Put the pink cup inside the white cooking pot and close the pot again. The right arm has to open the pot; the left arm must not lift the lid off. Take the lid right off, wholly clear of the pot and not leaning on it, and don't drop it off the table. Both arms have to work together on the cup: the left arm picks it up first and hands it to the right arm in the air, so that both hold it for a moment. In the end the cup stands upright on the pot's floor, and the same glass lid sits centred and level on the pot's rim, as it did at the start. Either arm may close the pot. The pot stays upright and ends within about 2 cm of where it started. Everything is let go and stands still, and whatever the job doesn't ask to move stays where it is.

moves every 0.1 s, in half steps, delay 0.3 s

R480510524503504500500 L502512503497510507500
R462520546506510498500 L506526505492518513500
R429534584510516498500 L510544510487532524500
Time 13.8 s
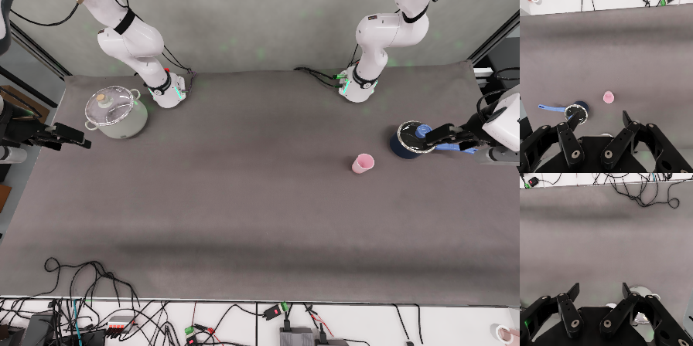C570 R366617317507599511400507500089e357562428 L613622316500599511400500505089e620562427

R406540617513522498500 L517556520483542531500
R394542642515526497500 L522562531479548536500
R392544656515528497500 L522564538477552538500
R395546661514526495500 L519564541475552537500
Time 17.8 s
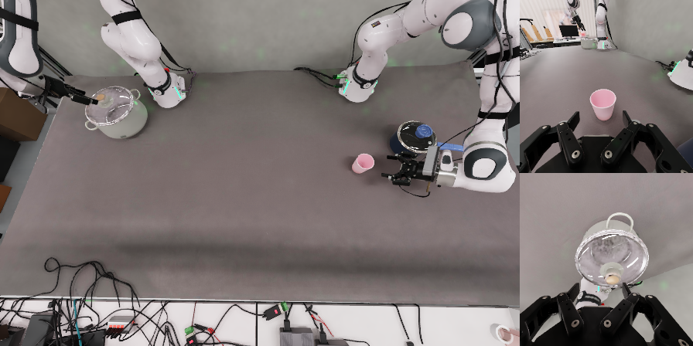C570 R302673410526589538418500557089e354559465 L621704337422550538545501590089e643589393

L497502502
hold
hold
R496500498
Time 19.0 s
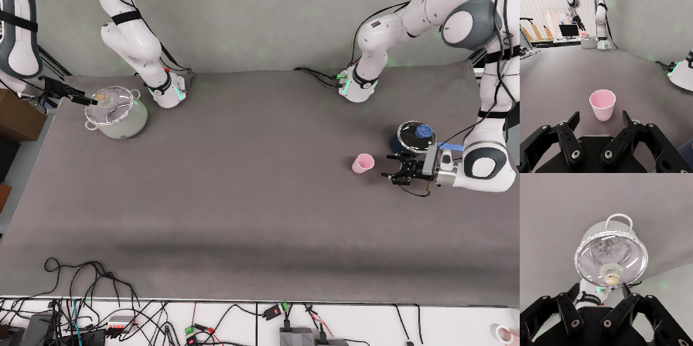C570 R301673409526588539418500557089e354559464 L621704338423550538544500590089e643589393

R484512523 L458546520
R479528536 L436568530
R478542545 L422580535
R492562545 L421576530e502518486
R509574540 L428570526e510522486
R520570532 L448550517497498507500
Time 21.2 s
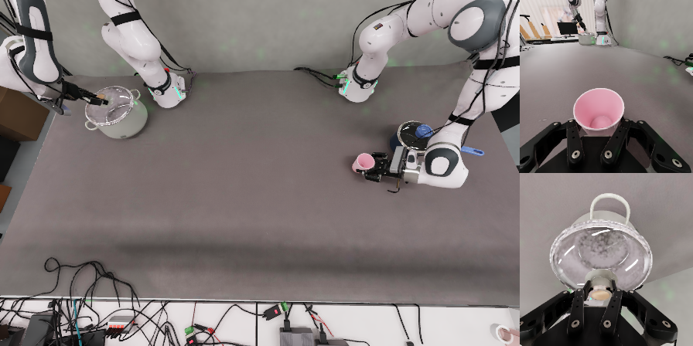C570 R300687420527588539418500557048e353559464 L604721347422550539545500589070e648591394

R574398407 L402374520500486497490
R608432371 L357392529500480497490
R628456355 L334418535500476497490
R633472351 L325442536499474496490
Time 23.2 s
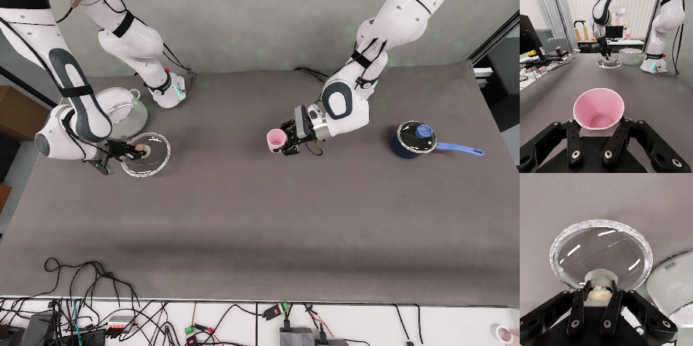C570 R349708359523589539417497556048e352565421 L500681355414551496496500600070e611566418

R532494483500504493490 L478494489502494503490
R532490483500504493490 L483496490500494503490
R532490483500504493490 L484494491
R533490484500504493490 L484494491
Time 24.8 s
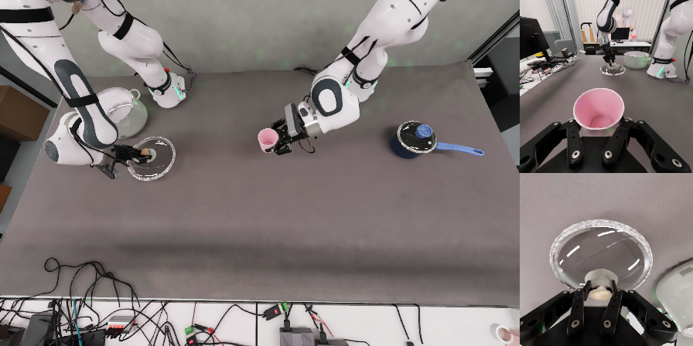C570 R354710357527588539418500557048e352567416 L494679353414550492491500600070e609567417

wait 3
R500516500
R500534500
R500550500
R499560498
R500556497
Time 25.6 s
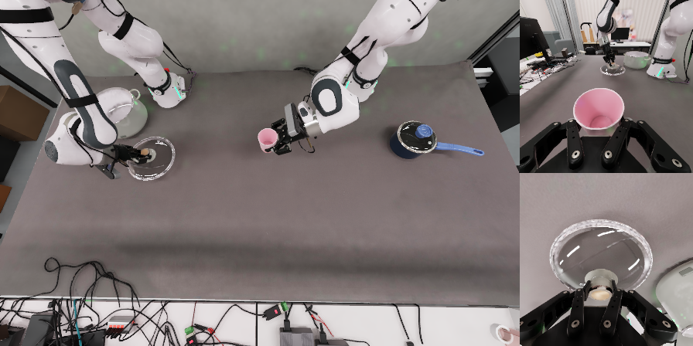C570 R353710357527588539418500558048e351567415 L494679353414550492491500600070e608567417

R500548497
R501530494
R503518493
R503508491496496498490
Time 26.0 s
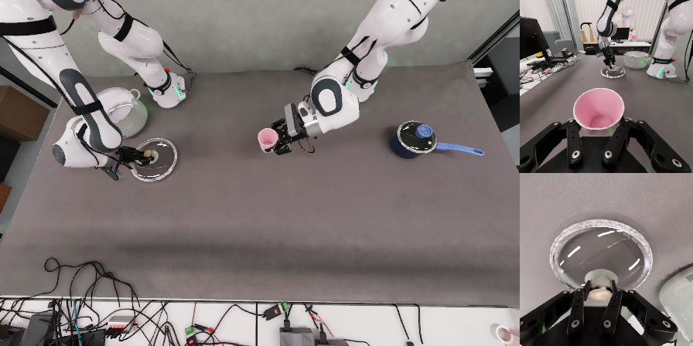C570 R353718358527588540419498559048e351570412 L494679353414550492491500600070e608567417

R503506493496496498490
R504508495496496498532
R505508497496496498532
R503508498497496500532
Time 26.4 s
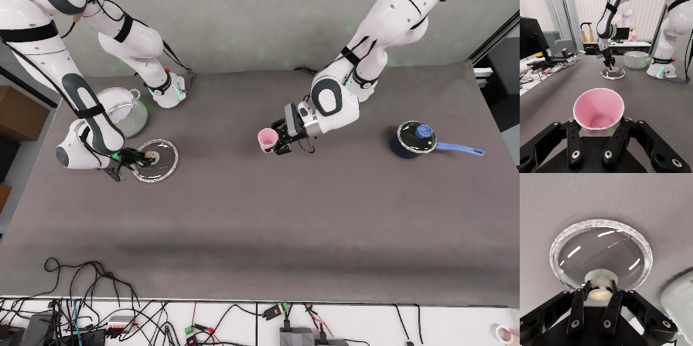C570 R353719357527588540419498559048e351571410 L494679353414550492491500600070e608567417

R502508499497498500523
R500478500498498501511
R497446502
R505394504498496501500
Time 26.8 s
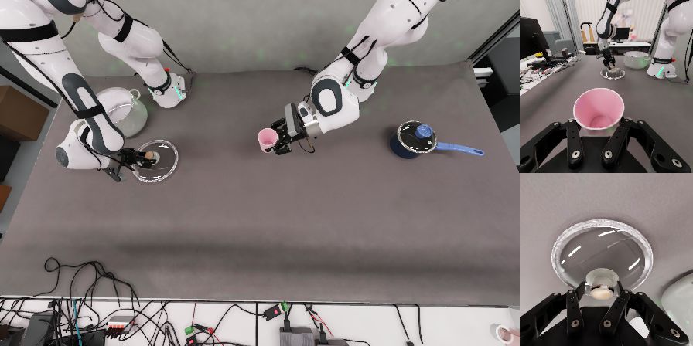C570 R353719357527588539418500558075e351570410 L494679353414550492491500600070e608567417

R515348507496494501500
R547328508485482503492
R574326512477472506492
R606344519470462509483 L468500503
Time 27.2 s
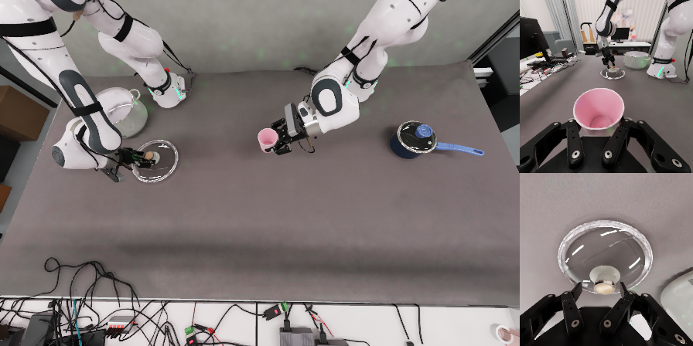C570 R355711355529588539418502557080e352568416 L494679353414550492491500600069e608567417

R623366529465456510491 L436502506
R627380531464452511483 L384504508
R623388529462452509492 L344512507
R618392523461452510484 L319522502
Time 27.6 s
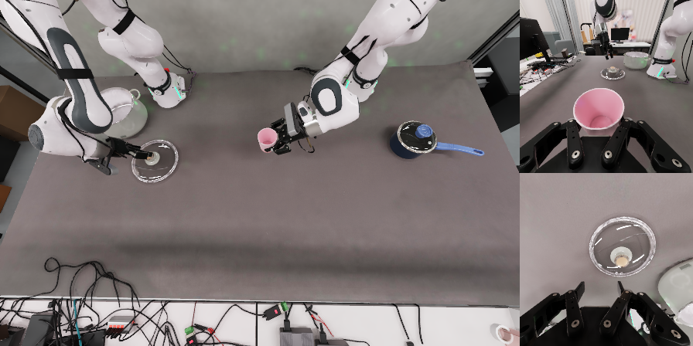C570 R370686351525592530410510542063e356561433 L492678354413549492491501600069e607568416

R615396515460452509492 L313534494
R623410512461456507485 L321542481e392610415
R629422507463458506493 L331546471e386614428
R624450504471468508491 L346546464
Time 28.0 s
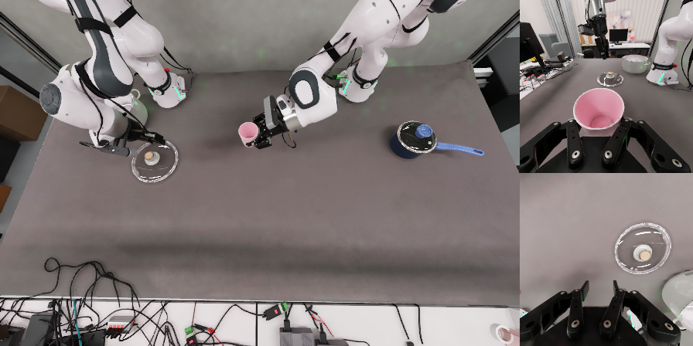C570 R393669353517597517402515516046e360558450 L469674359413549493493502600069e598574411

R619472500477476506500 L357542463504496495490
R591492495487486506500 L383538462504496495490
R569504491492496506500 L408538462503494498490
R546512485496502505500 L436536464500494497490
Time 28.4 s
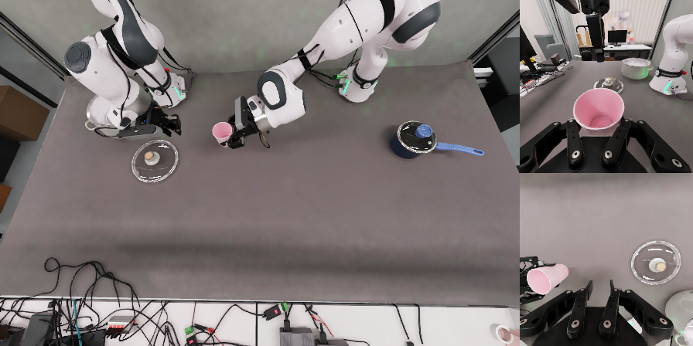C570 R415659354515599504401515494037e361558458 L445675358413549494494501600069e585585405

R532514483499504506500 L456534468500494497490
R516512484499504506500 L473532472500494497490
R507508485500504507500 L487532478499494496490
R501506487499504506500 L495534479499494496490
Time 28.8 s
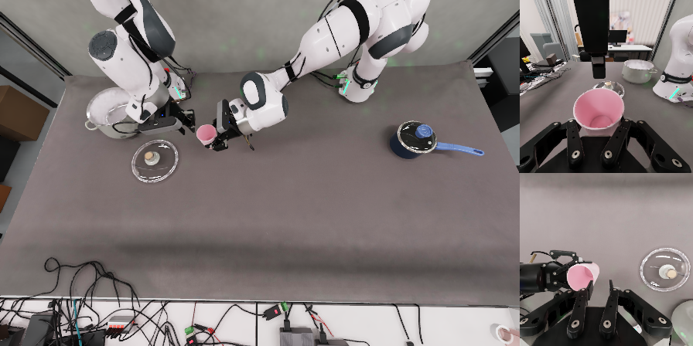C570 R425659355515599501402515490037e363558457 L433676357413549495494499600069e576593403

R499504488497504507500 L498534480499494496490
R499502491497504507500 L499534481499496496490
R497502492497504507500 L497534482499496496490
R498502494499504506500 L495532486
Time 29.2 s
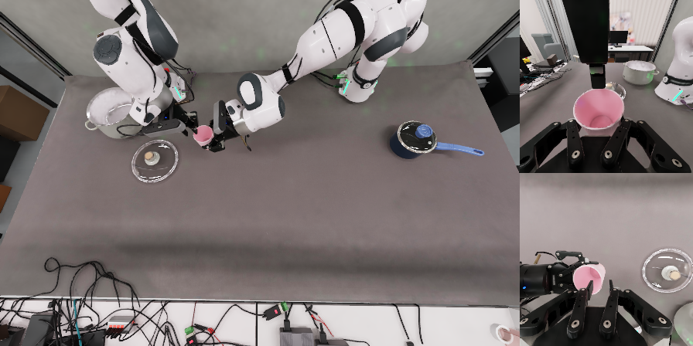C570 R426660354515599502402515489037e363558455 L431675356413548494493500600069e575594403

R498502494 L496522491
R498502494 L495510496
R498502497
L500492503
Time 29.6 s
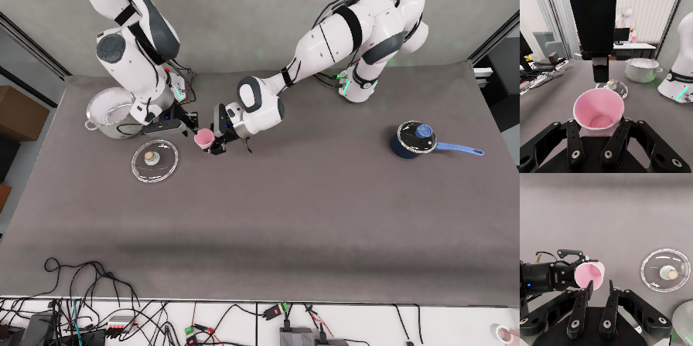C570 R426660354512599501401512491037e363558455 L432680354414550493492500600069e574597402

L502492503
L505494504
L507498503
L506498501
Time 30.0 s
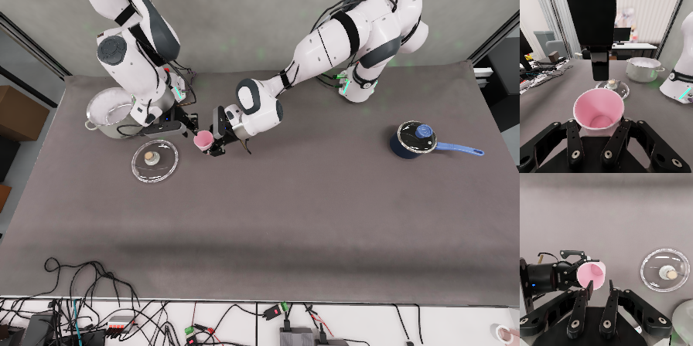C570 R426660353512599501401512491037e363558454 L431680353414550492491500600069e573598402

L506498501
L507498503
L507498503
L507498503
R499522498 L507498503
R498546494 L507500503
R499572491 L507502503
R498590494 L504502502
R500580497
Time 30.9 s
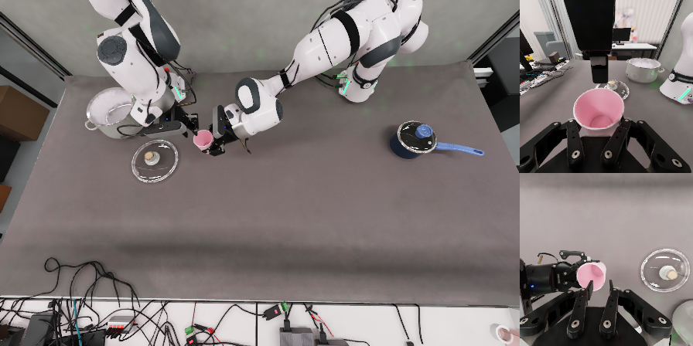C570 R426661353512599501401512491037e364558453 L431680353414550492491500600069e573598402

R503564500
R502538503
R502520503
R501508504500500500464
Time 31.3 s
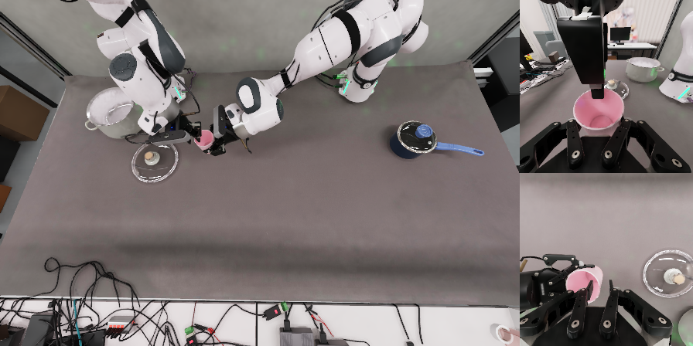C570 R426672351512599501401512492037e365558448 L431680354414550492491500600069e573598402

R499506506500500500464
R499506506500500500466
R496506505498500501482
R487508502500502500492
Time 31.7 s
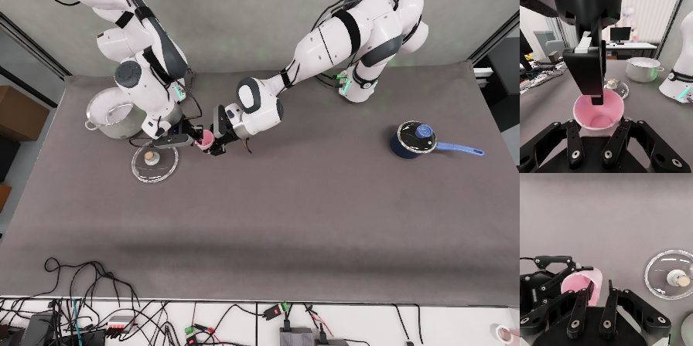C570 R427674351512599501401513492027e365559446 L431680354414550492491500600069e574597402

R488508501500502500492
R487508502500502500492
R487508502
R488506504
R488506504
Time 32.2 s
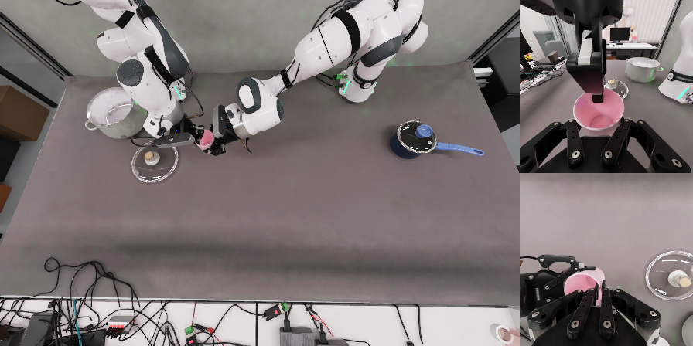C570 R428674351512599501401512491009e365559446 L431680354414550493492500600069e574597402

R488504504
R488504504
R488504504
R488504504
R488504504
R488504504
R488504504
R488504504
R488504504
R483506504 L499496498500498500519
R481508504 L498496497500498500519
R481510504 L499496498500498500519
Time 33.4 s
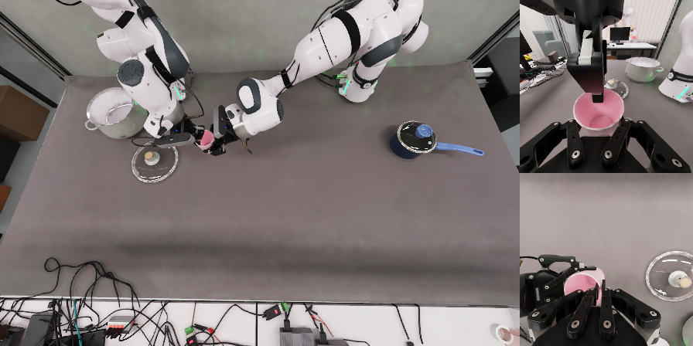C570 R428674351512599500401512491009e365559446 L431680354414550493492500600069e573597402

R483506504503502500493 L498498501500500500514
R468494503503498498494 L527492508
R452484504504496495494 L552484512
R406480509506494491494 L597462517
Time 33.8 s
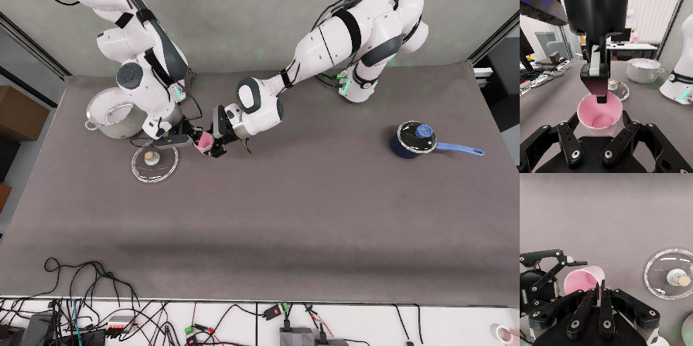C570 R424677352511599502401511493006e365559446 L431678352413549492490500600088e574597402

R371476517509494489495 L637442522
R346470524511494485494 L666430528
R340466529511494485494 L680428535499506498500
R344464531510494483495 L674440540499506496500
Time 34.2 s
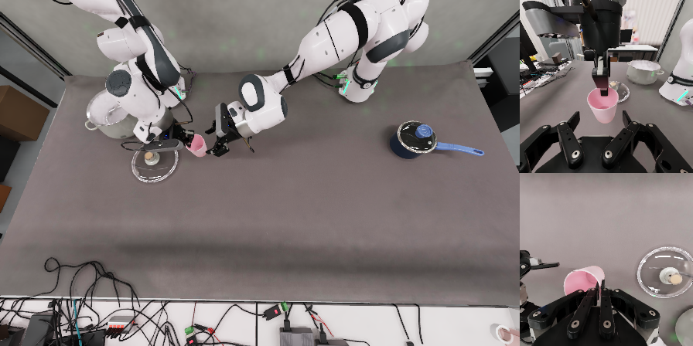C570 R411679351512599505401512495006e363558447 L438673352413549490489499599088e580590404

R350466529510494483494 L661454542499506496500
R352468530510494483495 L628470540500504497500
R352470530510494483495 L598478536
R350472536510492483495 L569486530
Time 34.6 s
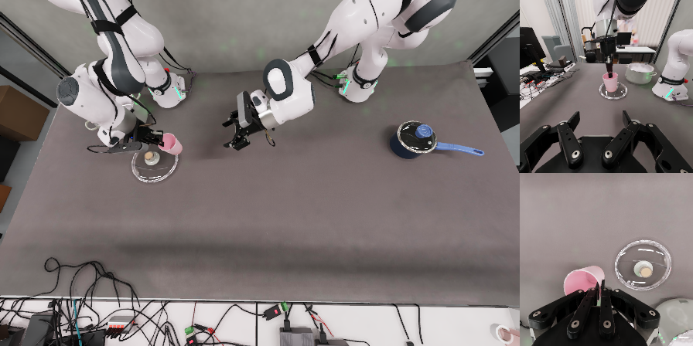C570 R382678354516598512402517497006e359558452 L460660353413549491490500599088e595575411

R348472540511492485495 L548488523
R350470551512490486495 L529492517
R352470557511490488495 L516496513
R357474568511490488495 L510498510
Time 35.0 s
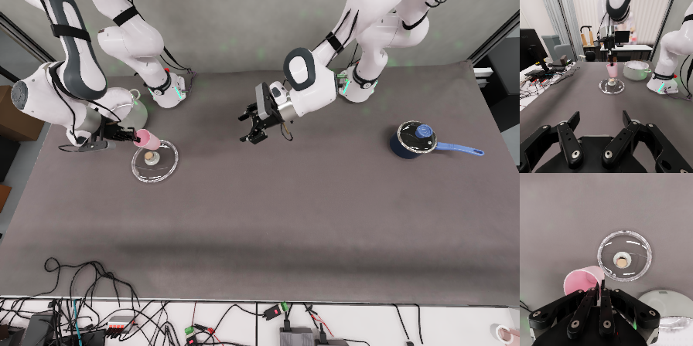C570 R356678360524595519403525499006e355558453 L472657356414551491490501600088e602566422

R361476577512492486495 L507498510
R369480591512492486495 L506496508
R374480600512492486495 L506496508
R384484610512492486495 L506496505
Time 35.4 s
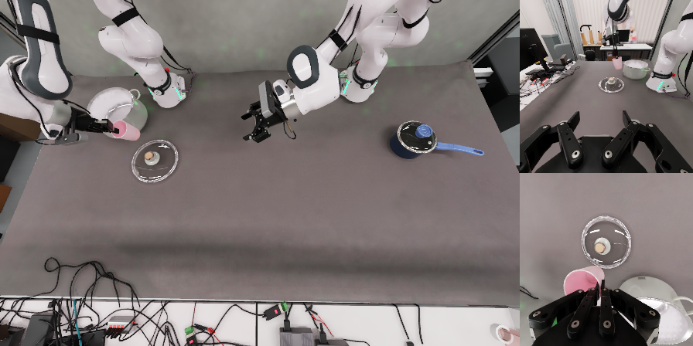C570 R332676372529592525405530501006e352558455 L473657356415551491490501600088e602565424

R390484618514490488495 L506496505
R396486624512490489495 L502496503
R398488627511492488495
R413530607498492497495
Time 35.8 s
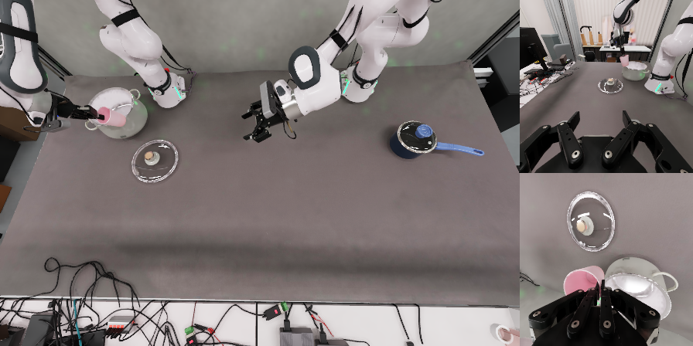C570 R313676391534589531406535503006e350558457 L474657357414550492490499600088e603565424

R425570589486492505495
R455604551476492514495
R483620521471492518495
R501600502473490517495
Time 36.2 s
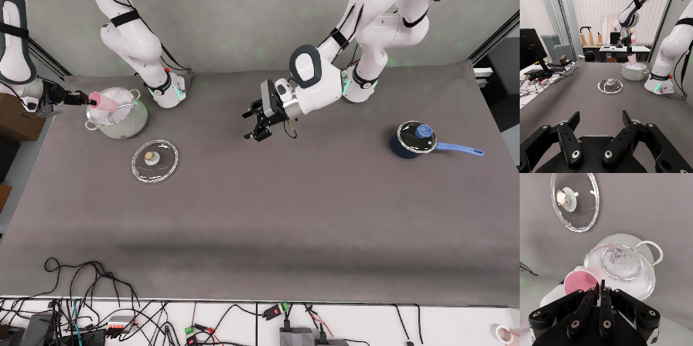C570 R298680410535588532407536504006e349559459 L474657358414550492491500600088e603565425

R507574493478490513495
R503544491482490510495
R495526489486492508495
R491508491489492505495
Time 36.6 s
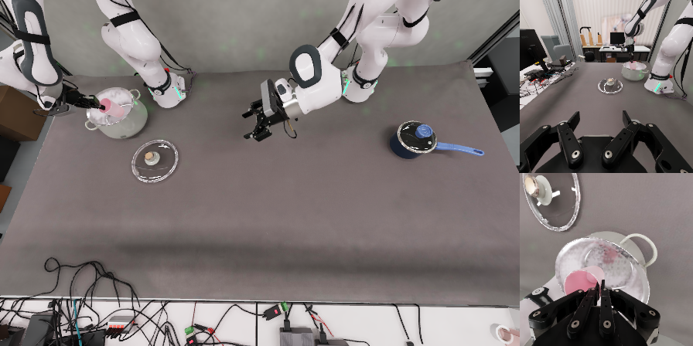C570 R296696414527593523404528500006e349559460 L474657358414550492491500600088e603565425

R490498492492492503495
R490492492496492501495
R490490492496492501495
R490490492496492501495
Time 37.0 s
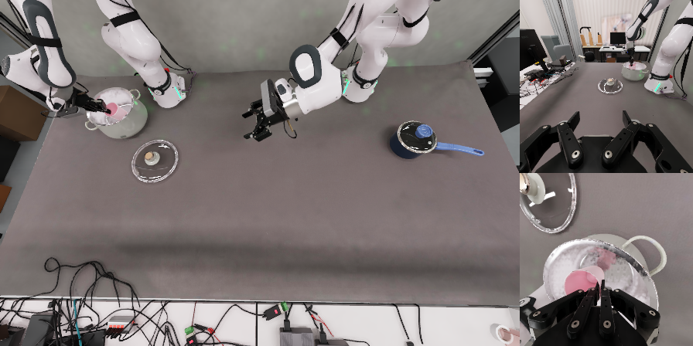C570 R297703414524596518403524498006e349559461 L474657358414550492491500600088e603565425

R490490492496492501495
R491490494496494501495
R493490493
R495490493
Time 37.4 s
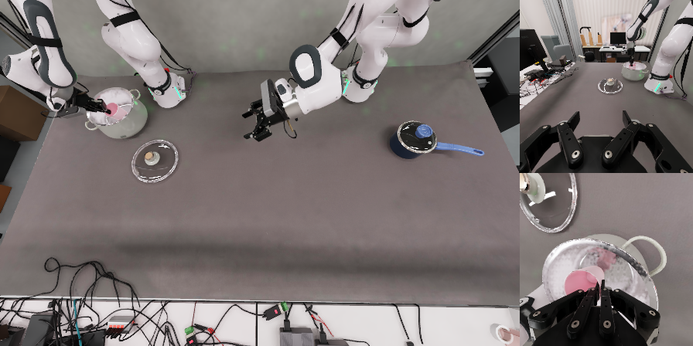C570 R296703414523596517403524497006e349559461 L474657358414550492491500600088e603565425

R498492494
R502494496
R505496497
R504496499
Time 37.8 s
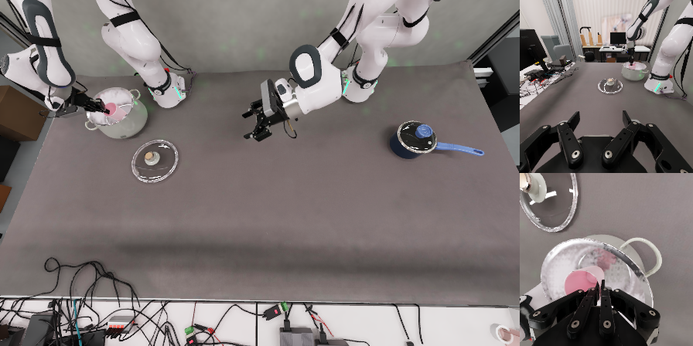C570 R295702413523596517403524495006e349559461 L474657358414550492491500600088e603565425

R506498501
R505500504
R504500502
hold
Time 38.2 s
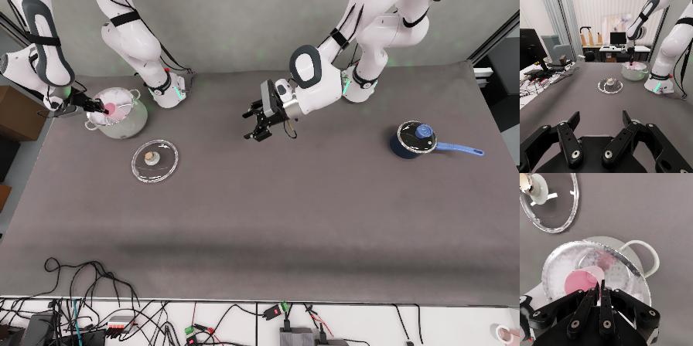C570 R295701413522596516403524494006e349559462 L474657357414550492491500600088e603565425

hold
hold
hold
hold
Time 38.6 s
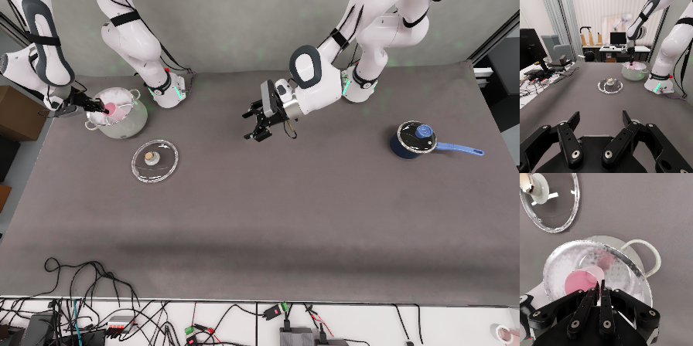C570 R295701413523596516403524494006e349559462 L474657357413549492491500600088e603565425

hold
R502512499492502506495
R503522498482502513495
R503534498474502518495
R508538501469502522495
R509534503477502516495
R509528503484500509495
R504520502491500504495
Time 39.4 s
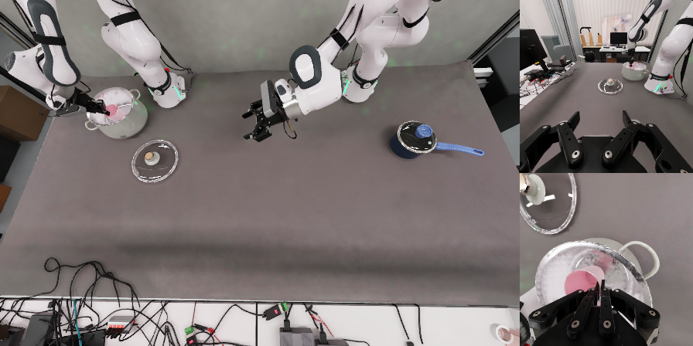C570 R295705412516598508402517492006e350559464 L474657357413549492491500600088e603565425

R496516501495500503495
R494512502
R492510503
R492510503
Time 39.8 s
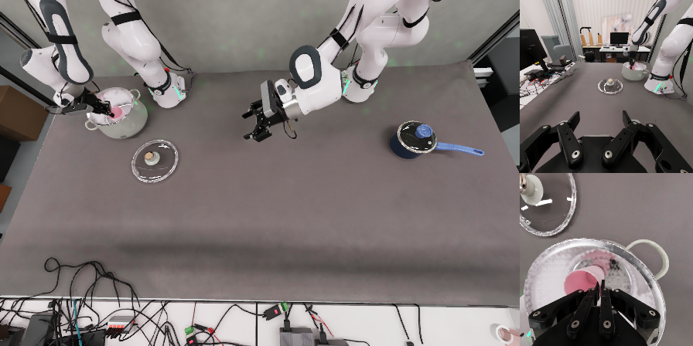C570 R297708412513599502401513492006e351560467 L474657357413549492491500600088e603565425

R492510503
R493510505498498501531
R495510506498498501531
R495510506500498500530
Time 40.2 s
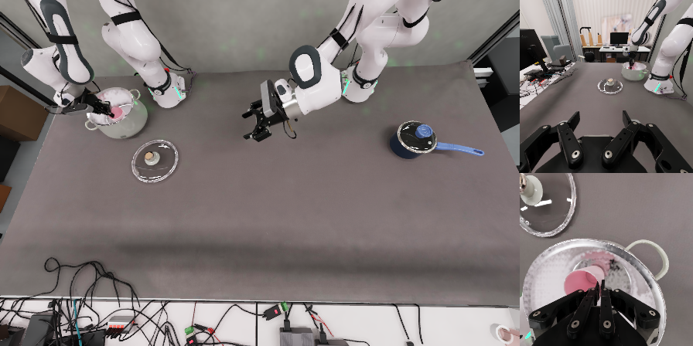C570 R296708412512599502401513492006e351560467 L474657357413549492491500600088e603565425

R496510505502500499517
R493478505510500493500
R491448504518502487500
R486410500531502478500
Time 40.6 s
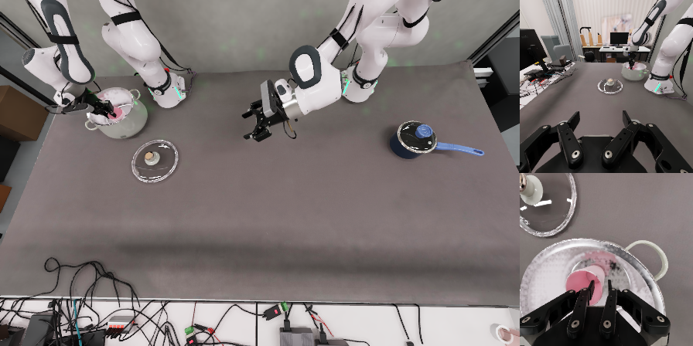C570 R296709412512599500401512491035e351560467 L474657357413549492491500600088e603565425

R481382494541502474500
R500372468547510472500
R518378446551516475500
R555418411544524489512
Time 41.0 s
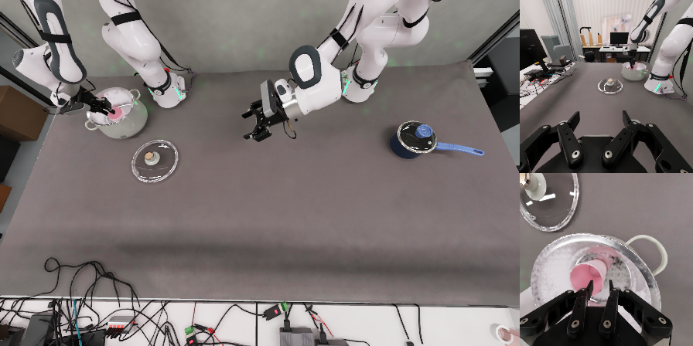C570 R295701415521597513403522492037e351559465 L474657357413549492491500600088e603565425

R584456386537530501512
R605484371531534510519
R618492372529538514509
R618490372526538516516
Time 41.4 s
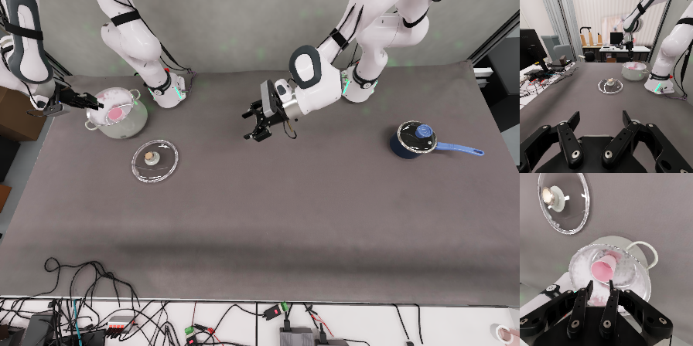C570 R301686405531591527405531505049e350559460 L474657357413550492491500600088e603565425

R615486371524540517508
R615484368523540518516
R614486367521540517508
R616488366523540516516
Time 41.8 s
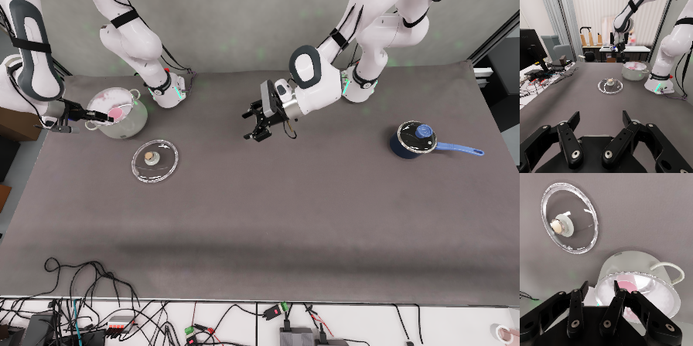C570 R319687386529590532406522525066e350558450 L474657357413550492491500600088e603565425

R618492364523540516509
R610524375523536516514
R601556383522534514506
R574586417518524509507
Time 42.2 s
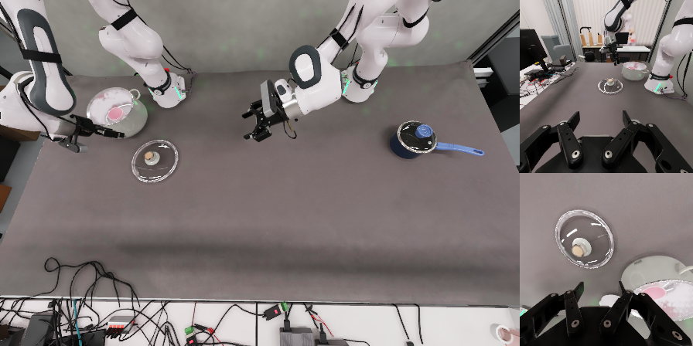C570 R333686370527590533410512541078e351559441 L474657357413550492491500600088e603565425

R546604444513518505500
R523592467509512503500
R515570480507510503500
R515538482506508501500
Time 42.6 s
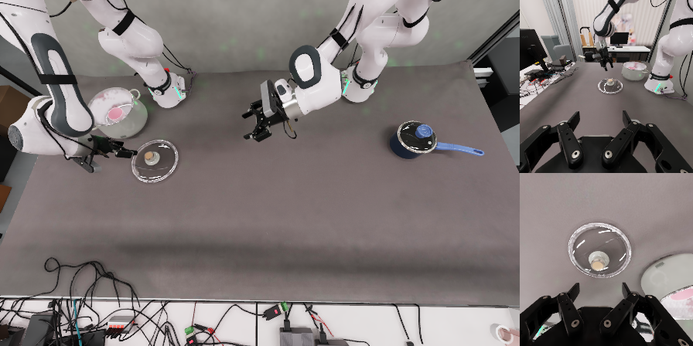C570 R347697355526589537416502554089e351564424 L474657357413550492491500600088e603565425

R517518483503506500500
R517500483
R517492483
R519488485
